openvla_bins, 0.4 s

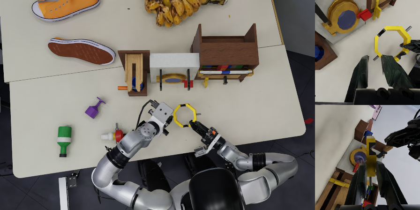R 131 66 1015, -77 -60 21, -34 11 -93, 15. L 38 34 988, 49 -38 79, 77 60 -19, 24. Camera 1106, 0 -20 -98

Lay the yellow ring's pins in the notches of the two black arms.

122 123 113 127 120 128 0 87 135 131 147 122 114 78
